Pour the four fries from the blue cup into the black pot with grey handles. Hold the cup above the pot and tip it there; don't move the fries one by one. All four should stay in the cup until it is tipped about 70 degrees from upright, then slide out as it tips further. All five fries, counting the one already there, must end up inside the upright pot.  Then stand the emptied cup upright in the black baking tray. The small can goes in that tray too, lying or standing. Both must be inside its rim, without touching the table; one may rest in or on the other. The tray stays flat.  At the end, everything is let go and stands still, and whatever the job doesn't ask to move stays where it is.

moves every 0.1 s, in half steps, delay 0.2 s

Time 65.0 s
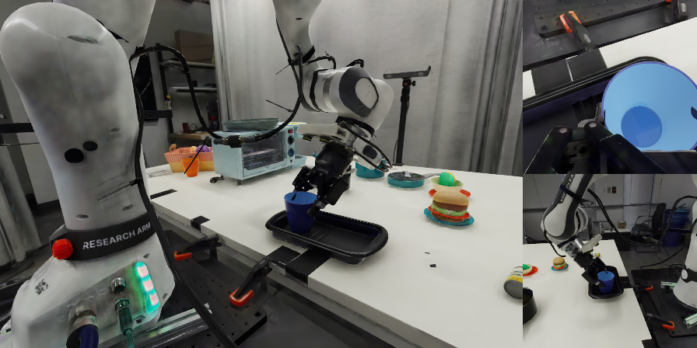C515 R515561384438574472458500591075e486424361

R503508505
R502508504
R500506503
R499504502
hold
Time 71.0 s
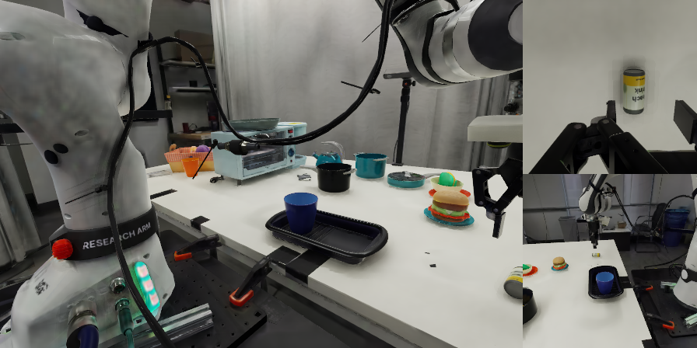C515 R589555330499600498441500581058e492423338

hold
hold
hold
hold
hold
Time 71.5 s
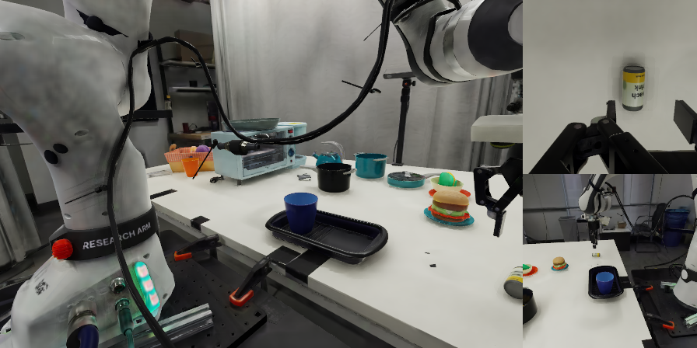C515 R590555330499600500440500580058e492423338

R498524499
R498550496
R498570496
R497582497
R496578499
R499568502
R500554503
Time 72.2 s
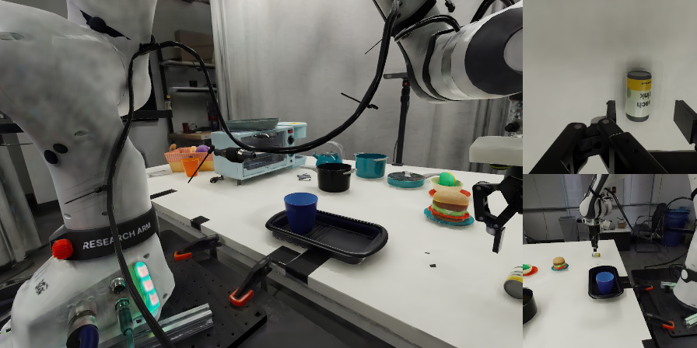C515 R590562330500600500440500580058e496426338

R502542504
R503528503
R503520503
R505512504
R505508504
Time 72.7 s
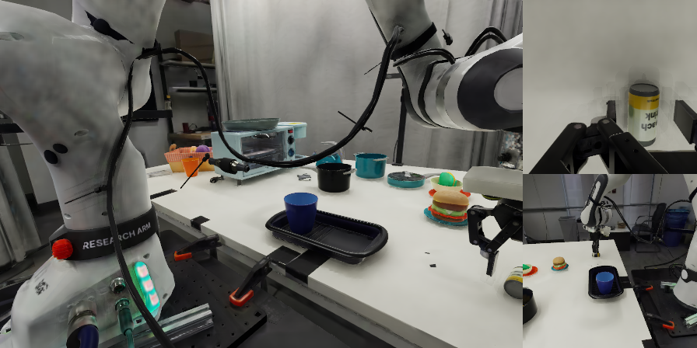C515 R589571329499600500440500580058e500430338

R505506504
R505506504
R503506503500502500460
R503506503500502500460
R502506501500502500460
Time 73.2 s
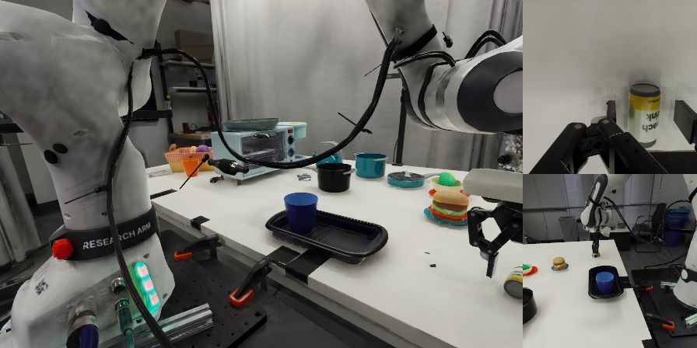C515 R589572330499600500440500580056e500431338

R502504501500502500460
R502502501500502500464
R500500500500502500472
R500472500500502500474
R497442500500500500474
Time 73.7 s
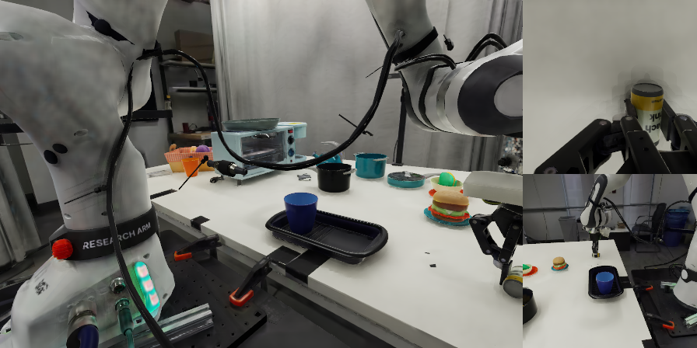C515 R590572330499600500440500580025e501431338

R477410515500506500474
R450382528500512503490
R420396545499516504490
R397420557499516504490
R380450562498516506490
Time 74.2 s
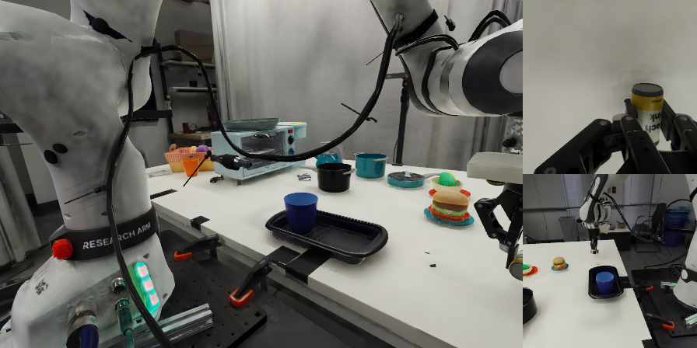C515 R591564331501600501442500582025e497428338

R399472543498512506490
R401480540497512503490
R403484538496512502490
R396484546496514499490
R415484536496510499490
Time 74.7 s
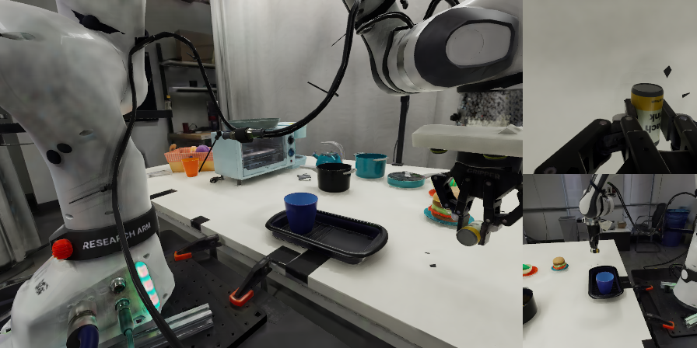C515 R578558341499600502449498586025e486419341

R413482539496510499490
R410480539496512499490
R402482545496514499490
R418482536496510499490
R414480537497510497490
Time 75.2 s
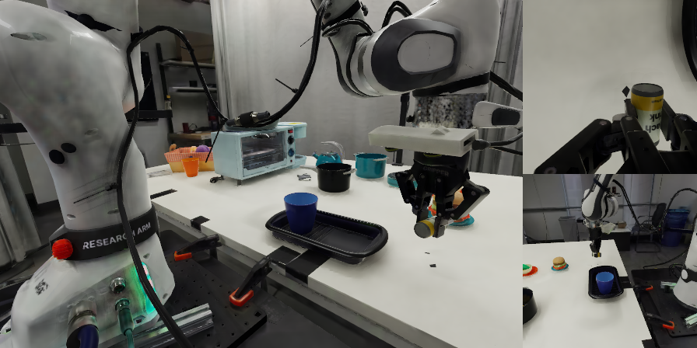C515 R566558350498600502456498590025e480415342

R413480539497510497490
R402482545497512497490
R419484534497510497490
R416492534495510496490
R415500536495512496490
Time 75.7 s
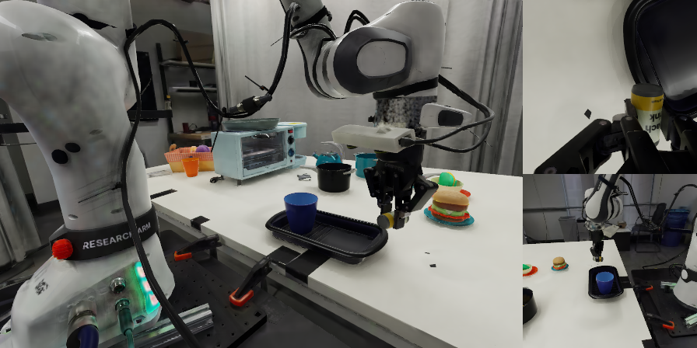C515 R554558359498600502463497593025e472412344

R410508539496512499490
R425504531496508499490
R443516518497506497490
R461524503497504497490
R469532497
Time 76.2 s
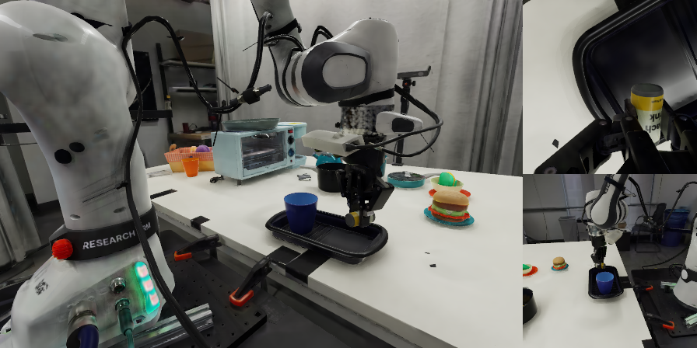C515 R543560367498600501469498595025e468410345

R473536498497504497490
R477536502
R479534503
R481528505
R482524503
